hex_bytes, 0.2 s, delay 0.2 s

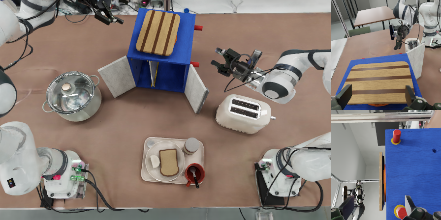R 211 733 527, -82 2 57, 2 100 -1, 82. L -159 594 631, 87 48 -9, -17 13 -98, 85. Camera 1036, 0 94 35, 100 0 0

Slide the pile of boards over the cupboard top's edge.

7FC7FE7FA8007FD7F209175E7D48557F485D7A1000
